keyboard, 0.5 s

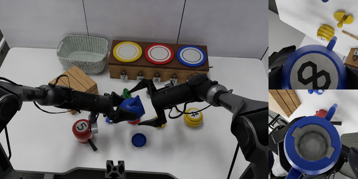R 9 713 475, -82 57 7, 34 58 -74, 99. L -16 732 477, 91 40 5, -24 43 87, 76. Camera 891, 0 79 61, 100 0 0

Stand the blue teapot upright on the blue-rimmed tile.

R> a9 f6 w1 L> x42
